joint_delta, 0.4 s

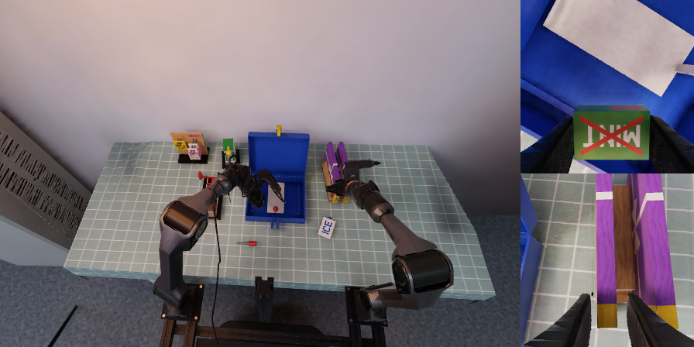R joints 11 84 -48 -12 24 17, 360 -234 145, 56 5 -83, 8 -100 -1, 23. L joints -28 113 -77 -16 46 41, 349 64 68, 11 -22 -97, -87 -49 1, 48. Camera -126 20 1053, 50 3 -86, 2 -100 -2

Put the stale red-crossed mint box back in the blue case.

R497460473507548490499 L488546519480426519494
